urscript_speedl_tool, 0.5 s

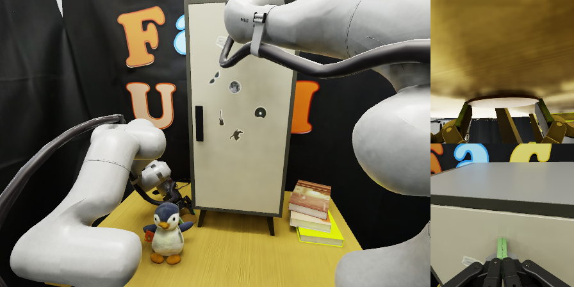R 86 -178 820, -10 17 98, 100 0 10, 0. L -131 695 937, 59 72 -36, 52 0 85, 87. Camera 704, 0 30 95, 100 0 0

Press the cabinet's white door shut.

speedl(in_tool([0.004, 0.003, 0.005, 0.00, 0.00, 0.00]), a=5) # right
rq_move(255) # right
speedl(in_tool([-0.003, 0.001, 0.009, 0.00, 0.00, 0.00]), a=5) # left
rq_move(45) # left
